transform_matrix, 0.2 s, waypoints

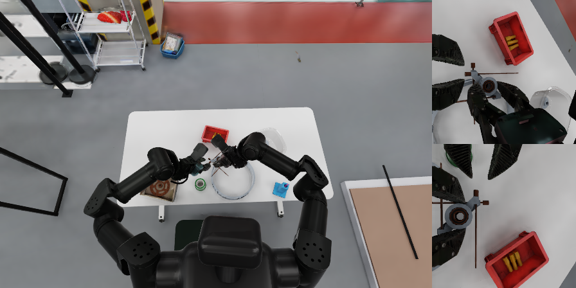R 473 -1 104, 29 28 -91, 70 -71 0, 42. L 448 67 138, 40 -41 -82, -71 -70 0, 24. Camera 69 41 1227, 41 -2 -91, -2 -100 2
right matrix: 0.650 0.703 0.288 0.473 0.643 -0.711 0.284 -0.001 0.404 0.000 -0.915 0.104; gripper: 0.042
left matrix: 0.573 -0.713 0.403 0.448 -0.584 -0.701 -0.410 0.067 0.575 0.000 -0.818 0.138; gripper: 0.024

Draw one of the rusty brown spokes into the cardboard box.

right matrix: 0.647 0.704 0.292 0.475 0.642 -0.710 0.289 0.001 0.411 0.001 -0.912 0.108; gripper: 0.000
left matrix: 0.575 -0.713 0.401 0.447 -0.583 -0.701 -0.410 0.067 0.574 0.002 -0.819 0.138; gripper: 0.023
